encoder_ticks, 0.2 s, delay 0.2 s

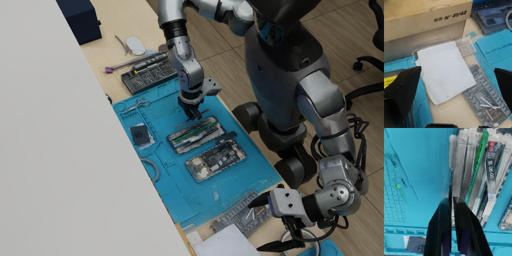R joints -104 -61 107 -31 -21 -16 57, 180 -100 45, -1 -1 -100, -14 99 -1, 3. L joints -5 49 53 -42 1 85 -83, 222 282 158, 74 -30 -59, -36 -93 3, 82. Camera 459 465 857, -26 -53 -81, -89 45 0
866,1355,3269,1694,1809,1868,2697,3,1991,2602,2654,1570,2061,3012,1107,82

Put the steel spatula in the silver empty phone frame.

922,1495,3214,1735,1853,2014,2752,0,1991,2602,2654,1570,2061,3012,1107,82
